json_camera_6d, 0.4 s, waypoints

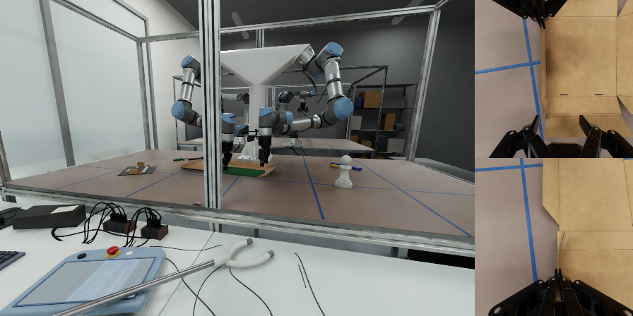R -72 60 1230, -7 95 30, 39 -25 89, 4. L 155 41 1175, 0 98 19, 39 -18 90, 88. Camera 341, 0 -98 -20
{"right": {"position": [-0.072, 0.060, 1.230], "rotation": [-0.920, -0.177, 0.351, 0.387, -0.248, 0.888], "gripper": 0.004}, "left": {"position": [0.155, 0.041, 1.175], "rotation": [-0.922, -0.077, 0.380, 0.388, -0.178, 0.904], "gripper": 0.088}}

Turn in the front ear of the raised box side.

{"right": {"position": [-0.072, 0.060, 1.230], "rotation": [-0.920, -0.177, 0.350, 0.386, -0.249, 0.888], "gripper": 0.000}, "left": {"position": [0.154, 0.067, 1.178], "rotation": [-0.922, -0.080, 0.380, 0.388, -0.173, 0.905], "gripper": 0.088}}
